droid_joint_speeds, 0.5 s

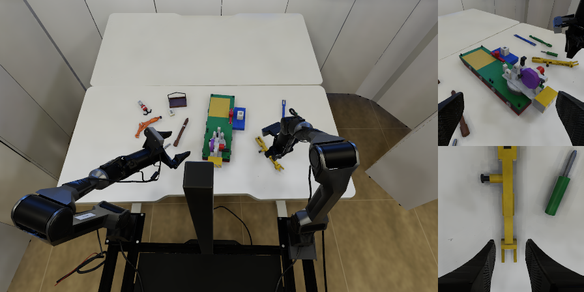R joints 9 102 -53 -1 47 -20, 287 -257 64, 0 0 -100, 49 -87 0, 31. L joints -19 64 -15 54 -33 -37, 246 127 197, 63 -68 -37, -73 -68 0, 99. Camera -198 -17 968, 50 0 -87, 3 -100 2

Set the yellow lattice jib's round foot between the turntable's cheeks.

[0.00, 0.00, 0.00, 0.00, 0.00, 0.00, 0.69, -0.01, -0.01, 0.01, -0.02, 0.01, 0.01, 0.00]
